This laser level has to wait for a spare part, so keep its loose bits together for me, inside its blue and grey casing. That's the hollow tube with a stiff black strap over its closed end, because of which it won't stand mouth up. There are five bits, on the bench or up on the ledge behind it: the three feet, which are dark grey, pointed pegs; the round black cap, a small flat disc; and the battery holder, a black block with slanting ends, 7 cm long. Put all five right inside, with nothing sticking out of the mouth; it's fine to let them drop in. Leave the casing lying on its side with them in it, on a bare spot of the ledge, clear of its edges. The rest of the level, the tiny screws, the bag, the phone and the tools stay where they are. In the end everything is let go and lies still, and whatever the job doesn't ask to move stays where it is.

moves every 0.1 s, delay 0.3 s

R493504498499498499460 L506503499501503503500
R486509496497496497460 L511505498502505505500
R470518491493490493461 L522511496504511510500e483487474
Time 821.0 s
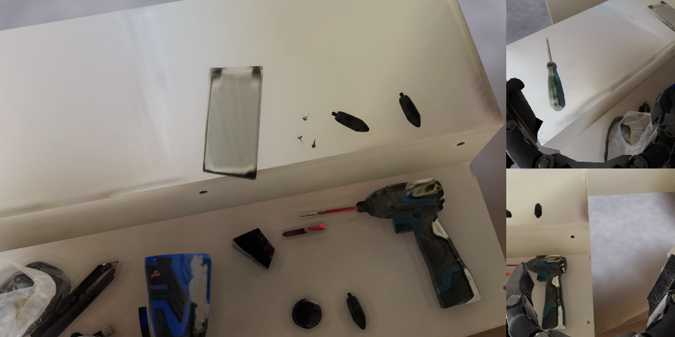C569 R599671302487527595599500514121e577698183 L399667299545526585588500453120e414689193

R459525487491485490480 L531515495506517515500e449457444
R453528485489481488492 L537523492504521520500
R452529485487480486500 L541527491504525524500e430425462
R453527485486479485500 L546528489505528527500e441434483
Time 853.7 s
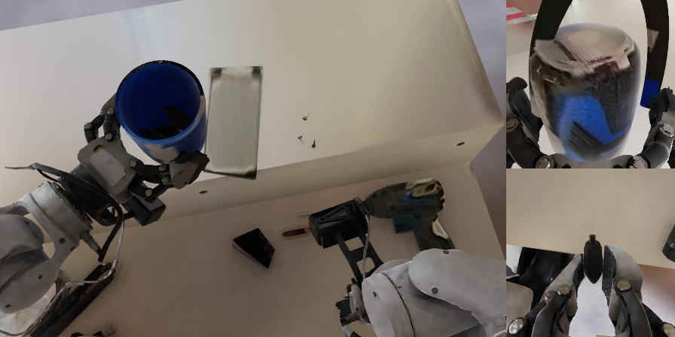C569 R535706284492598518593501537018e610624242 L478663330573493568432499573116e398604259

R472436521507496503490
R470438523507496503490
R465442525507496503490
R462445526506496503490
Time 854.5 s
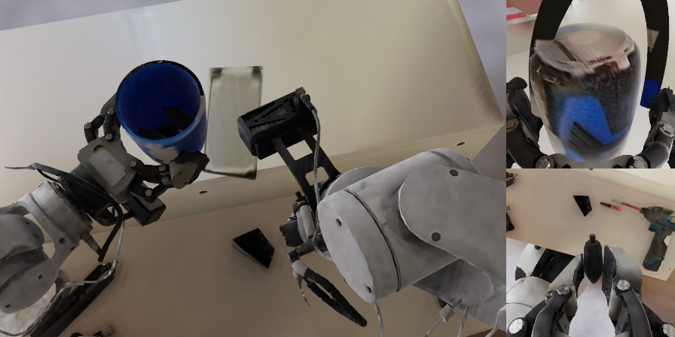C569 R513657299481593532588502548018e596604247 L478663330573493568432499573116e398604259

R448473536506498502490
R446480536505498502490
R452493531504498502490
R459503526503498502490
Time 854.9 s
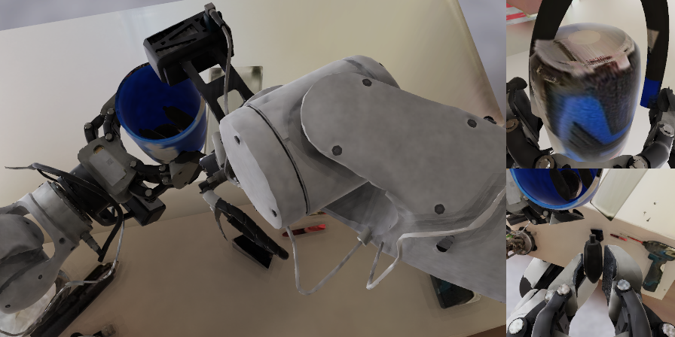C569 R493642312476590537585501553018e577597252 L478663330573493568432499573116e398604259

R476511517
R489513509
R498508505
R500503502
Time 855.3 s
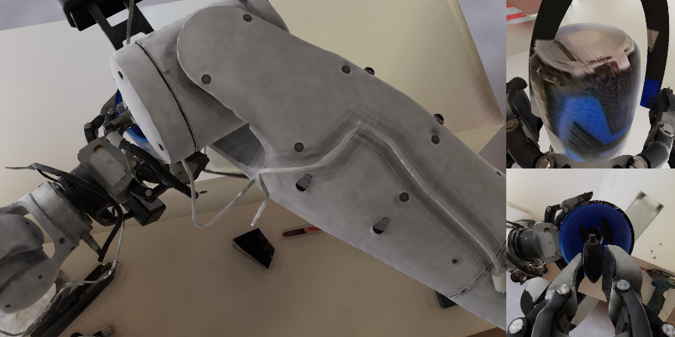C569 R476639323473587540583500555018e558598255 L478663330573493568432499573116e398604259

hold
hold
R501500501501500500540
R501500501501500500540
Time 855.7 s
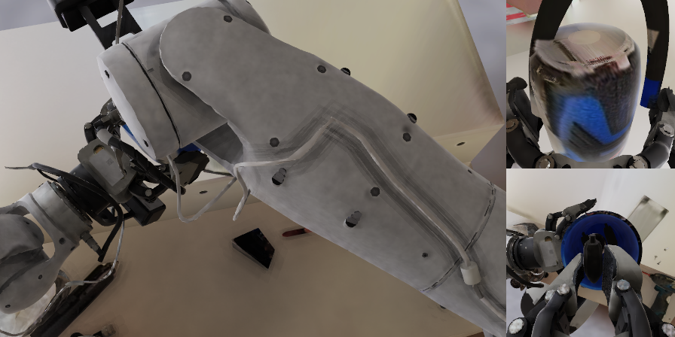C569 R473642325472587540583501555018e555600255 L478663330573493568432499573116e398604259

R501500500500500499540
R500500500500500500529
R500500500500500500516
R500499500500500500507
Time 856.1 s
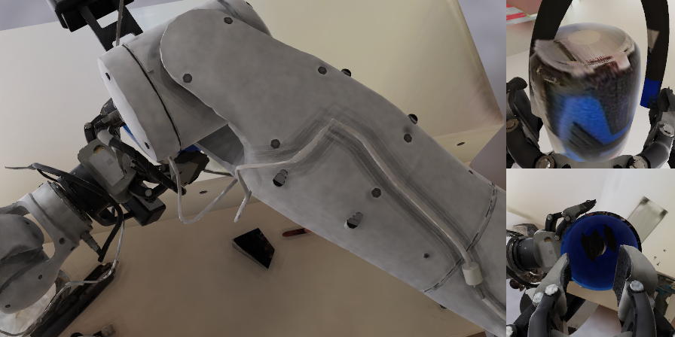C569 R473642325472587541583500555052e555600255 L478663330573493568432499573116e398604259

hold
hold
hold
hold
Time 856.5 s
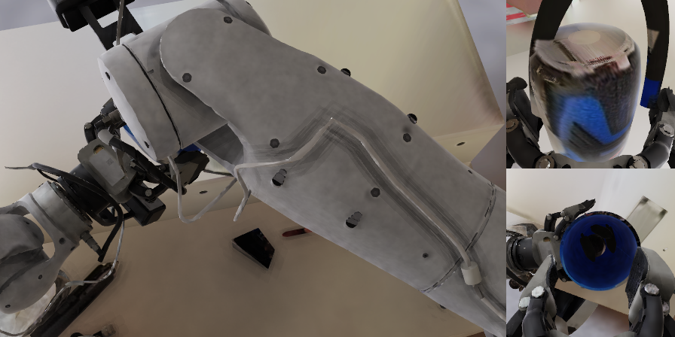C569 R473642326473587541583500555074e555600255 L478663330573493568432499573116e398604259

R502493498500499501500
R504487496501498502500
R514490489501497504500
R522496481502496505500
R532515476502494507500
R536533471503492509500
R538550472502491508500
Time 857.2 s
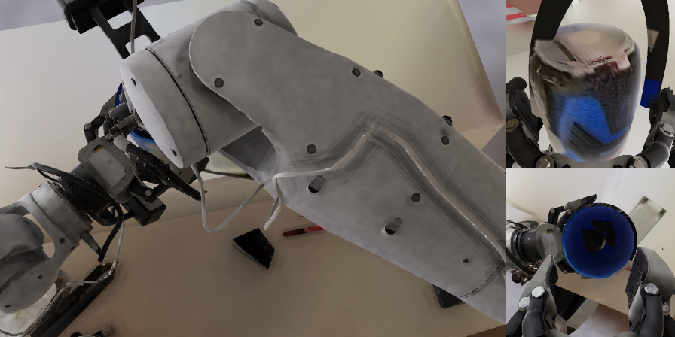C569 R477639322468585541582502558074e563600255 L478663330573493568432499573116e398604259

R534556474503490507500
R530561478503489505500
R529563480503490503500e542547483
R526565482502490500500e532544484
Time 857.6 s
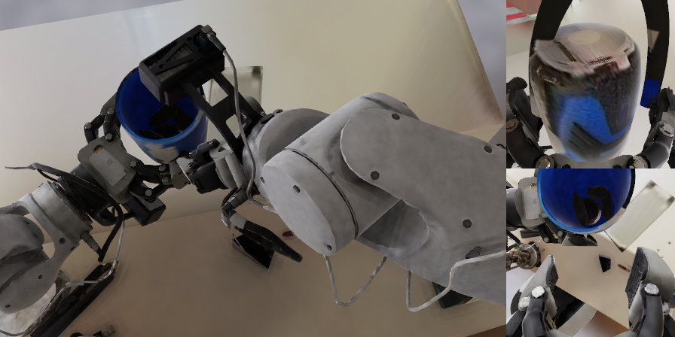C569 R489649314456579542575507566074e587607253 L478663330573493568432499573116e398604259

R522566482501490499500
R520566486502490496500
R520567488502490494500
R516567490501491493500e503528495
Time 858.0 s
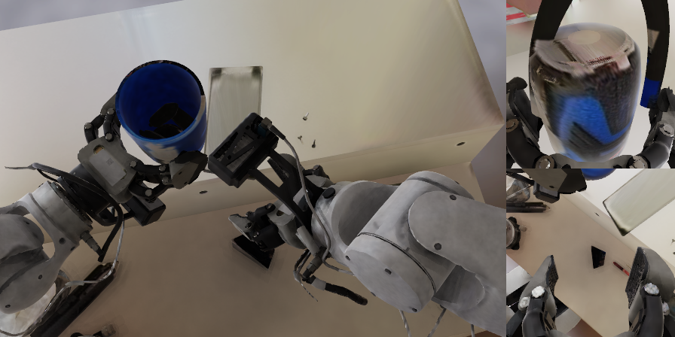C569 R501675306445574539562504578074e605626246 L478663330573493568432499573116e398604259

R515568492500492492500e498529498
R509559494499494493500
R504550497499495493500
R499533500500497495500
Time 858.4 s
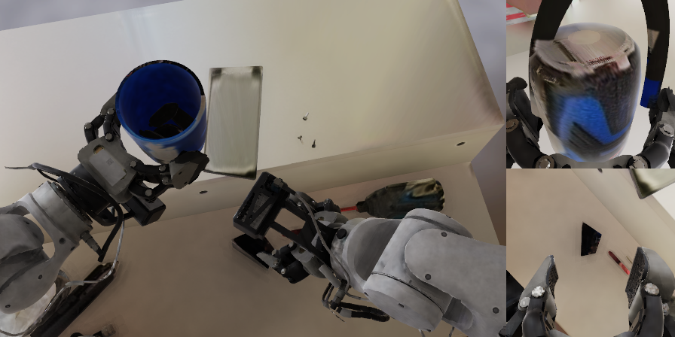C569 R508700302447577535550496586074e608635243 L478663330573493568432499573116e398604259

R497522500500498497500
R498510500e496509501
R500505499e500507499
hold
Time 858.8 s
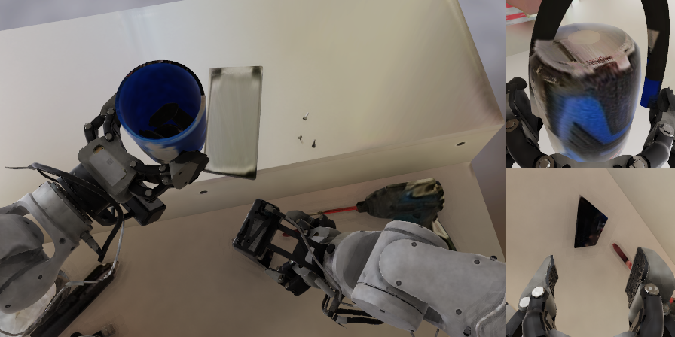C569 R509717302452582531544492589074e605641245 L478663330573493568432499573116e398604259

hold
hold
R496508502
R492514504
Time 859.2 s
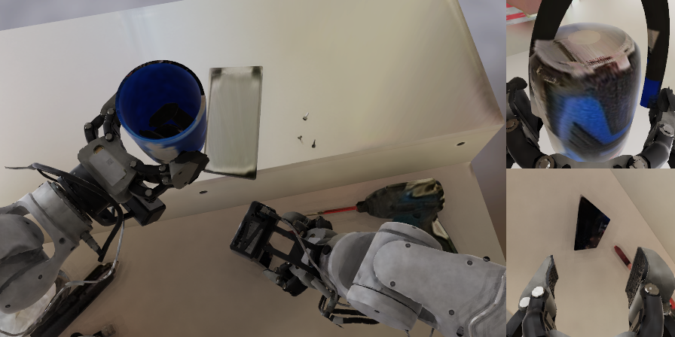C569 R508719302452582531544492590074e604643245 L478663330573493568432499573116e398604259

R485523506499500501500
R482528508
R485526505
R489519503
R493512503
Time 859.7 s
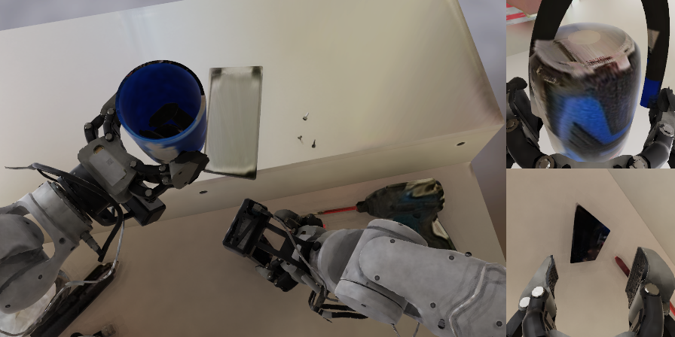C569 R505725305451582531544492589074e600646247 L478663330573493568432499573116e398604259

R495507502
R497504500
R498502499
hold
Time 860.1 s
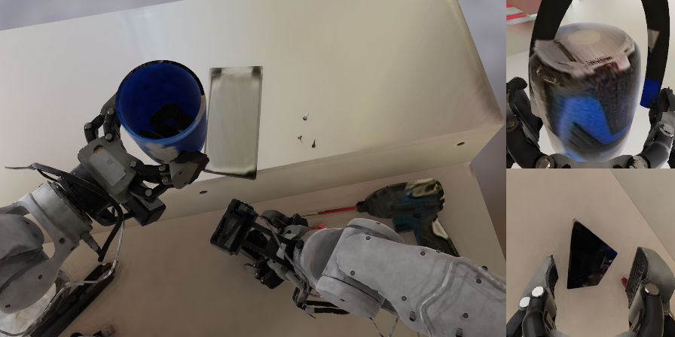C569 R501732306451582531544493589074e594650249 L478663330573493568432499573116e398604259

hold
hold
R500500500500500500460
R500500500500501500460
R500500500500501500461
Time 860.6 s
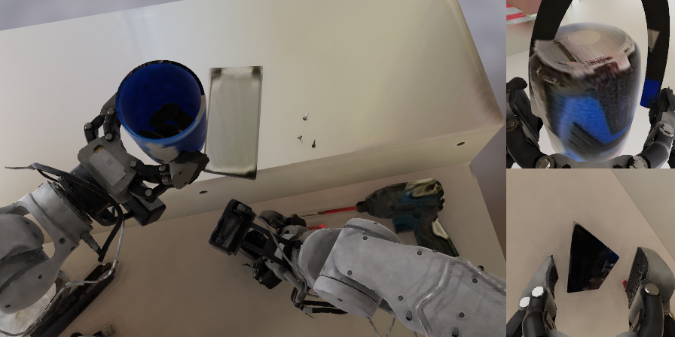C569 R501732306451582531544493590074e594650249 L478663330573493568432499573116e398604259

R499500499500500500480
R499500499500500500483
R499500499500500500483
R500500500500500500483
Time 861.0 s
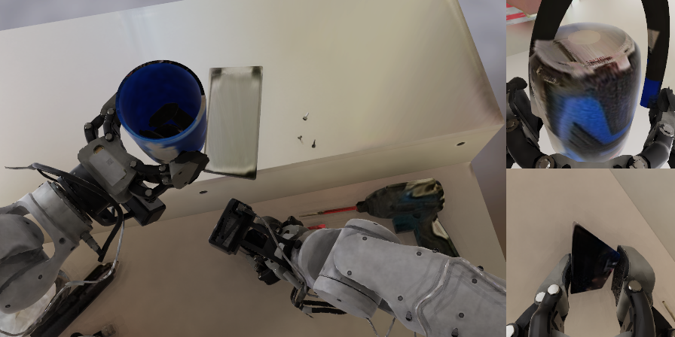C569 R501732307452582531545492589041e594650249 L478663330573493568432499573116e398604259

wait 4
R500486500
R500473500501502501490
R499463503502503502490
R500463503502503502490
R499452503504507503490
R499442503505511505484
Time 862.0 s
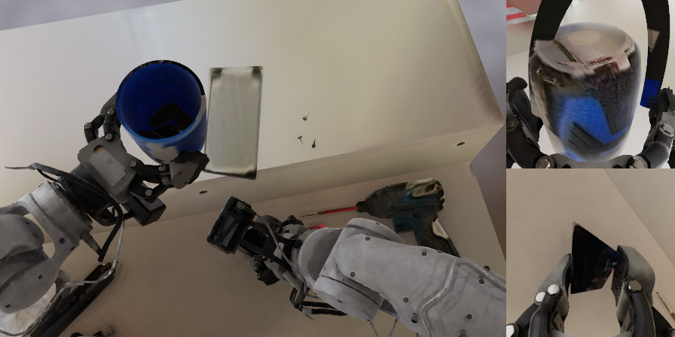C569 R500728306452582531545493589041e595649249 L478663330573493568432499573116e398604259

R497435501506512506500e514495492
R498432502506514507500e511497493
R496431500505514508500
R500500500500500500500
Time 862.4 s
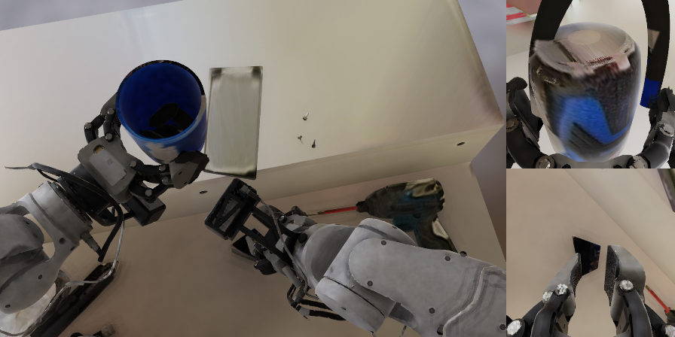C569 R501707307453578542557490582024e600643248 L478663330573493568432499573116e398604259

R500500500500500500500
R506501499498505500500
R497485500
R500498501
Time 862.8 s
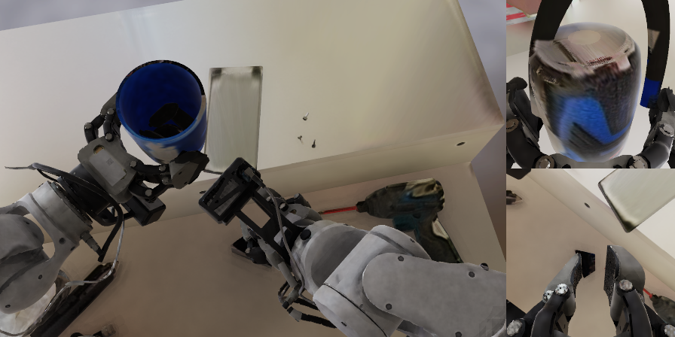C569 R499691307453572551565490575023e602642246 L478663330573493568432499573116e398604259

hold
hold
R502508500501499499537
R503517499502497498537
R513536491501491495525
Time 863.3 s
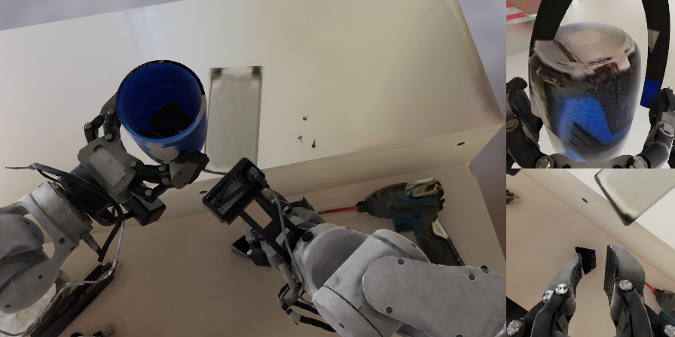C569 R500691307455573551568491573023e602642246 L478663330573493568432499573116e398604259

R523549486500486493507
R518560490494485493500
R505562497489486493500e487521503
R492554506491492496500e476525509
